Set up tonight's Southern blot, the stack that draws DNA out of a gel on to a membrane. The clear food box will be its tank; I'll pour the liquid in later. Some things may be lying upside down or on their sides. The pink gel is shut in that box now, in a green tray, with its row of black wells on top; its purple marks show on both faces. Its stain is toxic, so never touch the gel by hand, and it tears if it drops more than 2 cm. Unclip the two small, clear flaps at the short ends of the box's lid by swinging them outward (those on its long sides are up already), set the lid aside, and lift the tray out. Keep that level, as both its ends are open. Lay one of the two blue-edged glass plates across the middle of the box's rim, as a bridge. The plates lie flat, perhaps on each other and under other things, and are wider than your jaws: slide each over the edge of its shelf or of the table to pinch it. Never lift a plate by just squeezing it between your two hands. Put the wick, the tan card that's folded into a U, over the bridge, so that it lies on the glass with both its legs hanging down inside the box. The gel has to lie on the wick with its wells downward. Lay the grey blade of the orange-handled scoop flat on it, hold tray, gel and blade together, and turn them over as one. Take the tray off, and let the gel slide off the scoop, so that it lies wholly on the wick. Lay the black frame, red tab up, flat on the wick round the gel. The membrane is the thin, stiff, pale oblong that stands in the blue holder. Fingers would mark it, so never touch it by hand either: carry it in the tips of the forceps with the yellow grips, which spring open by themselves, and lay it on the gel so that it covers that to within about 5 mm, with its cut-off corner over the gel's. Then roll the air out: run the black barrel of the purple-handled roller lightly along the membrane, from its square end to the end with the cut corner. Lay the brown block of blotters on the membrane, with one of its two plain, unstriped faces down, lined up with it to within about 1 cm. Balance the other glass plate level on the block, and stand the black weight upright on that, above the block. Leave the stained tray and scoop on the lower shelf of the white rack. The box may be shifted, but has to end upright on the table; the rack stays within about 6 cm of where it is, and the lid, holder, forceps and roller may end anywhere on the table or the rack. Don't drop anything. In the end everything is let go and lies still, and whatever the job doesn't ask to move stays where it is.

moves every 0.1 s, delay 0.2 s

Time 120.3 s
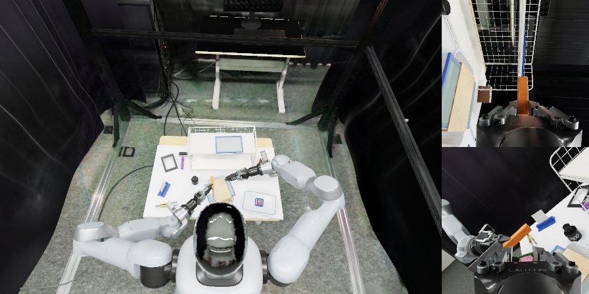C556 R509800403406530483507565576035e610727348 L493803396567501574500400501018e373753310

R507498506515490494500
R507499506515490494500
R507499505515490494500
R507498505514490494500
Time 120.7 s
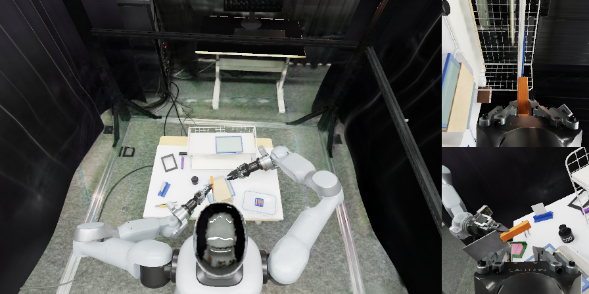C556 R511799404413543477500546589035e608721351 L493803396567501574500400501018e373753309

R507498505514490494500
R507498505515489494500
R507498505515490494500
R506498505515490494500
